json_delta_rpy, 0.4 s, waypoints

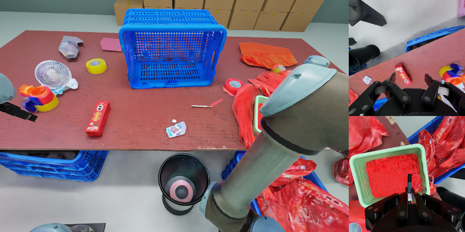R 520 -591 157, 0 0 -100, -85 53 0, 12. L 408 524 278, 30 -20 -93, 44 90 -5, 88. Camera -15 -14 769, 65 -5 -76, -3 -100 4

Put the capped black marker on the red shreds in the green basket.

{"right": {"position": {"x": -16.8, "y": -56.8, "z": -68.0}, "rotation": {"roll": -0.1, "pitch": -0.1, "yaw": 10.6}, "grip": 0.00}, "left": {"position": {"x": 0.0, "y": 0.0, "z": -0.1}, "rotation": {"roll": 0.0, "pitch": 0.1, "yaw": 0.0}}}
